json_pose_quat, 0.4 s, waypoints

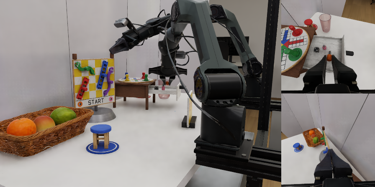R 496 3 267, 46 76 -46, 86 -50 2, 0. L 338 -194 125, 28 -63 -72, -92 -39 -2, 15. Camera -123 877 282, 48 -86 -18, -87 -49 0
{"right": {"position": [0.496, 0.003, 0.267], "rotation": [0.253, -0.738, -0.428, -0.456], "gripper": 0.000}, "left": {"position": [0.338, -0.194, 0.125], "rotation": [0.199, 0.773, -0.515, 0.314], "gripper": 0.015}}

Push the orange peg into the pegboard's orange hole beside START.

{"right": {"position": [0.496, 0.001, 0.257], "rotation": [0.254, -0.742, -0.431, -0.446]}, "left": {"position": [0.337, -0.194, 0.133], "rotation": [0.202, 0.771, -0.515, 0.315], "gripper": 0.000}}
